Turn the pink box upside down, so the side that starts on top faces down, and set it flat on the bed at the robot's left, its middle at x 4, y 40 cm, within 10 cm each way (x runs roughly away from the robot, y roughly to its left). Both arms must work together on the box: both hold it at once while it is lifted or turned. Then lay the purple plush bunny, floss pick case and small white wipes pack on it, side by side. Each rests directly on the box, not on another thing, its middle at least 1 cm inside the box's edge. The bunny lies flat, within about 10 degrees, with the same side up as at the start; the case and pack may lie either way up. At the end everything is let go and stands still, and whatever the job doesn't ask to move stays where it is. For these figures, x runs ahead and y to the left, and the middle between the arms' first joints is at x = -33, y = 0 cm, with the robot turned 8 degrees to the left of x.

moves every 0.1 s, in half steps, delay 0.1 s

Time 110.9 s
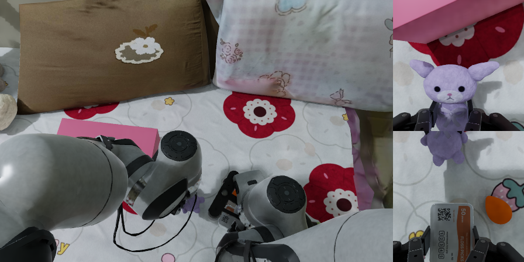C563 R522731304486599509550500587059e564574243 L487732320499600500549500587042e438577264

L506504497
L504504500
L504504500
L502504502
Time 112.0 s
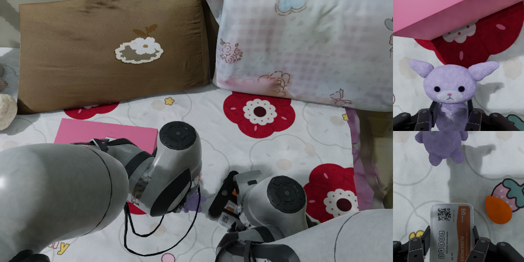C563 R522731303485599509550500587059e564574243 L488726319501600496550504587042e438576256

R492484505 L457300516510554499490
R485468509 L447306517508558497490
R454436526498518500490 L418336526506560495490
R426410543496536500490 L397364533503562494490
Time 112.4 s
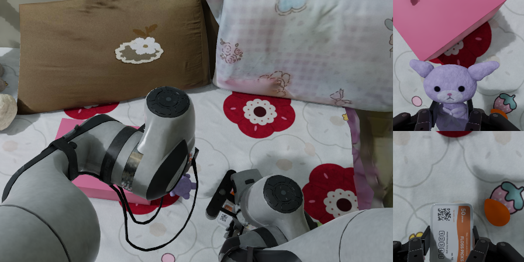C563 R520729304486599510550498586059e566573242 L481698322498600499570503571042e434575231

R392398566494562501490 L371410544501564494490
R369400584494578499490 L354442551500564496490
R354422596496588496490 L342470556500564498490
R345446602496592496490 L337488561498564500490
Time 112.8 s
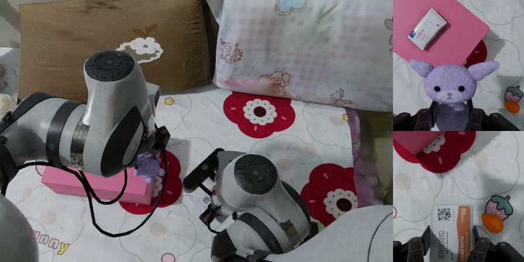C563 R506713312488598513575500566059e570572238 L462683329500600500589500546042e428577220

R337474607496592496490 L335496561500564500490
R331500612493594495490 L335502563498564502490
R324518614493592495490 L339514567498562500490
R315528613495588494490 L340524573500562500490
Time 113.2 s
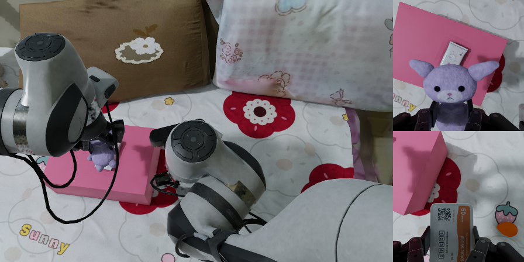C563 R485700325494598518598502522059e561574243 L437682336500600500599500516042e425576223

R323538606497562494490 L358562571500552500490
R334544601497538494490 L371594566500540502490
R375562578497516492490 L408618552498526502490
R411576556495508492490e408582571 L435628540498516502490
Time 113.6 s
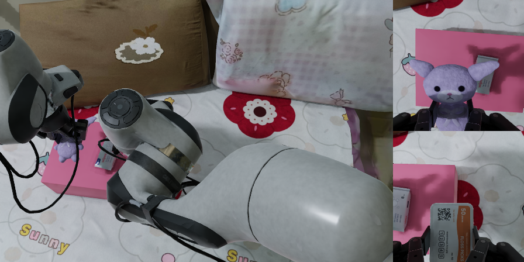C563 R463699338499598519599503489059e545582254 L417690343501600500600499493042e423574234

R445584531495502494490e431566554 L462610528498510502490
R465584513495500494490 L476590518500508502490
R474574506495500494490 L483564512502506502490
R476566504 L485548509504506502490
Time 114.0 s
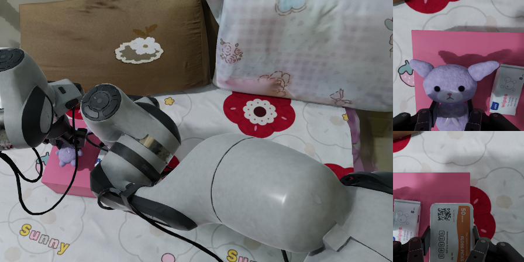C563 R457705343501598519599501486059e538589260 L412707347501600498599499490042e422574249

R474558504 L487534507504506502490
R472556505 L486528505504506500490
R472552505 L486522505504506500490
R472552505 L486518505504506500490
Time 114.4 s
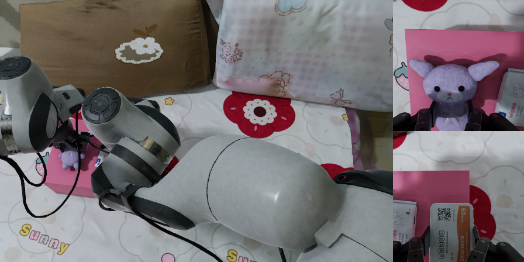C563 R457708343502598518599501486059e537590261 L412712347500600498599500489042e422574254

R474548504498496498516 L486514505
R474548504498496498516 L488512505
R474542504498498498516 L488510503504504500528
R474538504498498498512 L488508503504504500528
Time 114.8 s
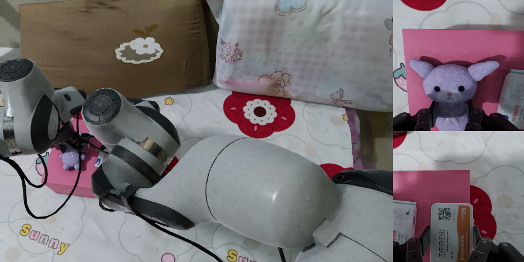C563 R457708343502598518599501486068e537590261 L412713347500600498599500489042e422575255

R474524504 L488504503504504500528
R476514504 L488498503504504500523
R478498502 L488486505504504500509
R482484498496498496500 L488472505
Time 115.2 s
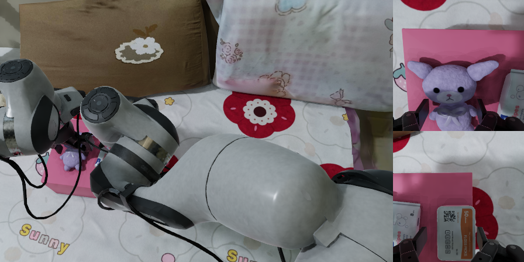C563 R455706344501598520599502486074e537590261 L412714347500600498599500489070e422575255

R487476491496498496500 L488454505
R489472485493496495500 L488436503
R490454483493496495500 L488428499
R490438483493496495500 L488426497
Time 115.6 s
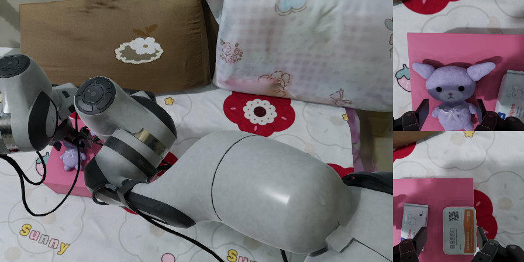C563 R455699345501598520599502485074e538588260 L412710348500600499599500489070e422574252

R489446489494496497500 L488410495
R489462493494496497500 L488396495
R487492493494494497500 L486404497
R487518491491494495500 L486418497
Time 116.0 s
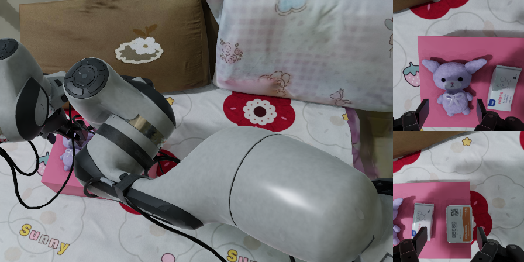C563 R455687345501598521599503484074e542585257 L412698348501600499599499489070e422574245

R485532491491494495500 L488450497
R483536491491494495500 L488474495
R481534492492492497500 L488490497
R481534492492492497500 L488494497
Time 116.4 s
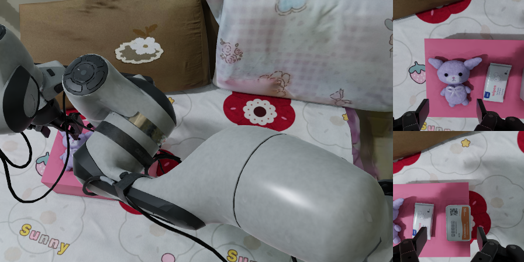C563 R456686344501598520599502484074e542585257 L412691348501600500599499489070e422574240

R482534496494494497500 L488494497
R482530498494496499500 L488494497
R484522501 L488494499
R488510501 L492494499
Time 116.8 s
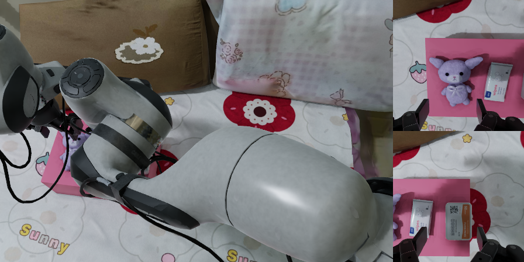C563 R455689344502598518599500487074e541586258 L411691348500600500599500488070e422574240

R494500501 L496494500
R500494500 L498494500
R504492498 L500496500
R506494497
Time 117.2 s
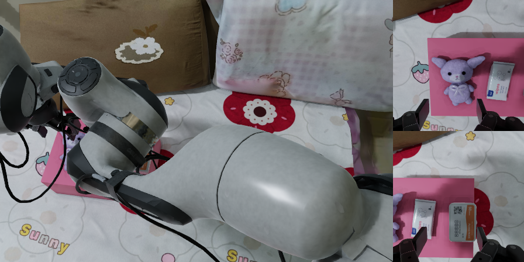C563 R453690344502598517599500487074e539588259 L410690348500600500599500487070e423574239

R506496495
R506496495
R506496495
R506496495
R506496495
R506496495
R506498495
R506498495
R506500495
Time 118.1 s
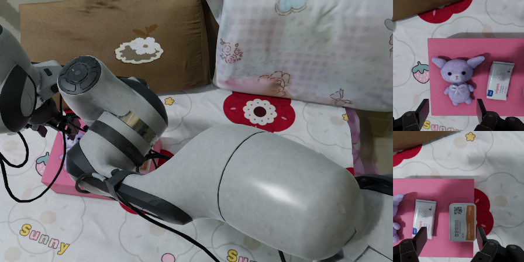C563 R453690344502598517599500487074e539587259 L410690348500600500599500487070e423574239

R506502495
R504502496
hold
hold
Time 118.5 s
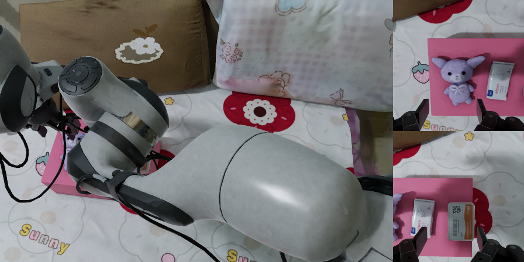C563 R454690344502599517599500487074e539587258 L410690348500600500599500487070e423574239

hold
hold
hold
hold
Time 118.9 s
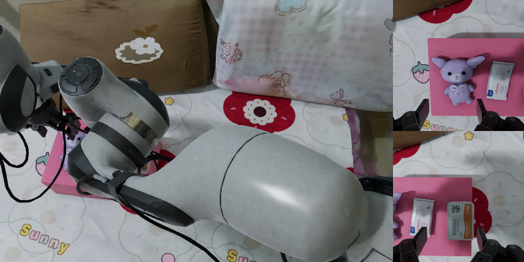C563 R454690343502599517599500487074e540587258 L410690348500600500599500487070e423574239

done
